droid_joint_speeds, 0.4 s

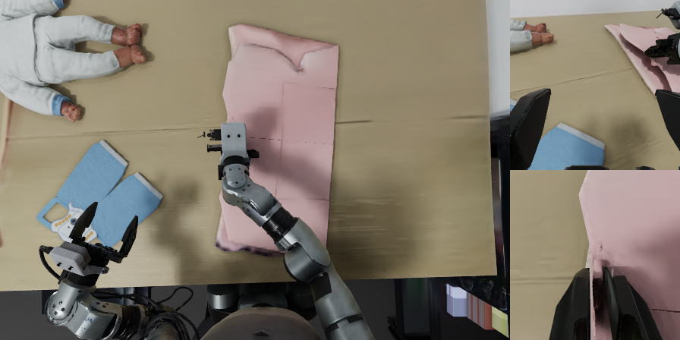R joints -72 9 33 48 59 21 -42, 404 71 63, 77 12 -62, 4 -99 -14, 10. L joints -6 23 65 -37 -4 58 -81, 220 291 177, 90 -32 -29, -32 -95 6, 82. Camera 301 4 713, 1 2 -100, 0 -100 -2

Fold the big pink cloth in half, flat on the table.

[-0.04, 0.11, 0.01, 0.35, -0.04, -0.18, 0.19, 1.00, 0.00, 0.00, 0.00, 0.00, 0.00, 0.00, 0.00, 0.00]
